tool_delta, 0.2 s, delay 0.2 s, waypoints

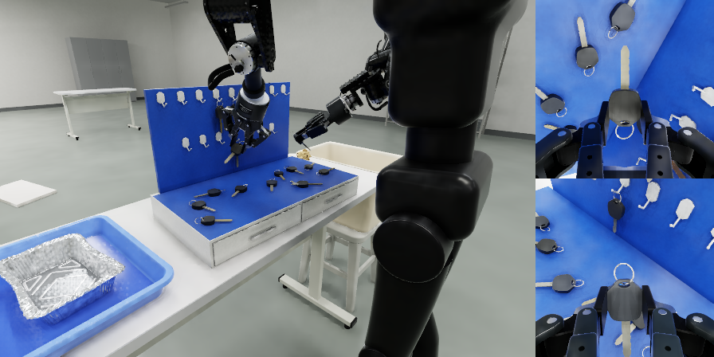R 102 209 901, -79 59 16, 12 -11 99, 33. L -79 204 767, -30 85 43, -84 -45 31, 33. Camera 410, 0 36 93, 100 0 0

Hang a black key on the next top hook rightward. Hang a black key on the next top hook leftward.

R512507503497505503487 L501512497497498490484
